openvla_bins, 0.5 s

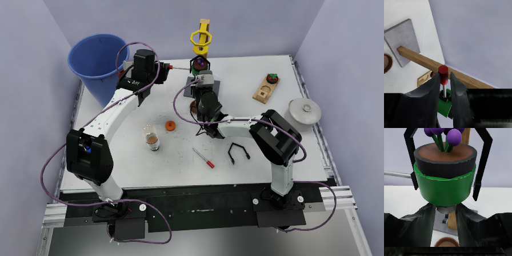R 30 -201 937, -8 -93 35, 100 -8 3, 31. L -100 -237 906, 13 -53 84, 8 -84 -54, 13. Camera 957, 0 -47 -88

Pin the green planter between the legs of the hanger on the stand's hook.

129 128 129 127 128 128 0 142 128 128 126 131 131 0
